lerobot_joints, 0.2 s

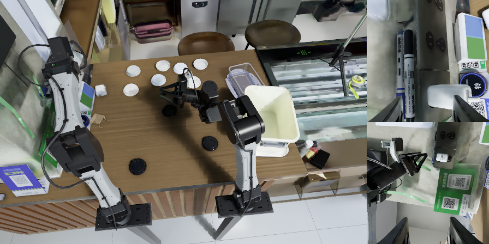R joints 16 116 59 74 -63 100, 403 40 230, 17 98 14, 12 12 -99, 37. L joints 14 104 112 -53 -22 36, 453 408 305, 54 53 -65, -1 -77 -64, 45. Camera -189 -4 902, 55 -3 -83, -9 -100 -3
{"right_j1.pos": 16.1, "right_j2.pos": 115.5, "right_j3.pos": 59.0, "right_j4.pos": 74.4, "right_j5.pos": -63.0, "right_j6.pos": 100.1, "right_grip.pos": 38, "left_j1.pos": 13.8, "left_j2.pos": 104.4, "left_j3.pos": 112.4, "left_j4.pos": -53.0, "left_j5.pos": -22.5, "left_j6.pos": 36.1, "left_grip.pos": 45}

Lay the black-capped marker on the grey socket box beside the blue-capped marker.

{"right_j1.pos": 16.1, "right_j2.pos": 115.5, "right_j3.pos": 59.0, "right_j4.pos": 74.4, "right_j5.pos": -63.0, "right_j6.pos": 100.1, "right_grip.pos": 39, "left_j1.pos": 13.8, "left_j2.pos": 104.4, "left_j3.pos": 113.0, "left_j4.pos": -53.0, "left_j5.pos": -22.4, "left_j6.pos": 36.2, "left_grip.pos": 46}
